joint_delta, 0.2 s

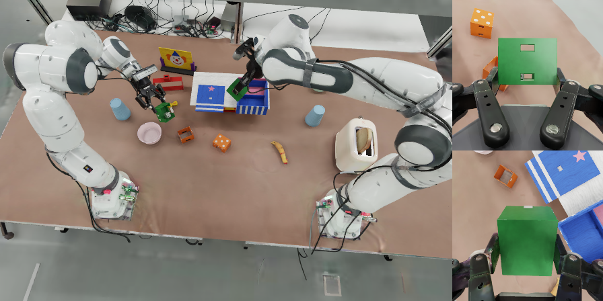R joints 43 -5 6 -119 24 132 -23, 351 -21 361, -2 43 -90, 87 -44 -23, 54. L joints -34 13 31 -130 -46 89 135, 332 334 191, -60 -63 -49, -80 51 32, 60. Camera -292 -4 1190, 40 2 -92, 8 -100 2

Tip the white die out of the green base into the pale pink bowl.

R500500500500500500500460 L501462518479556540481460
